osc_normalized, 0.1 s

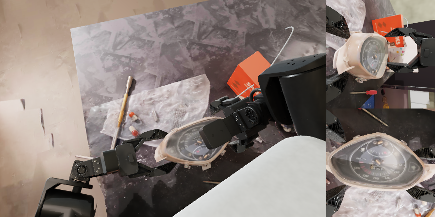R 268 -134 83, 8 16 -98, 98 18 11, 85. L 258 2 51, -1 -97 -25, -100 3 -7, 66. Camera 170 60 783, 27 -8 -96, -28 -96 0

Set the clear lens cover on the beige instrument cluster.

[-0.005, -0.025, 0.093, 0.000, 0.000, 0.000, -0.96, 0.003, 0.017, 0.005, 0.000, 0.000, 0.000, -1.00]
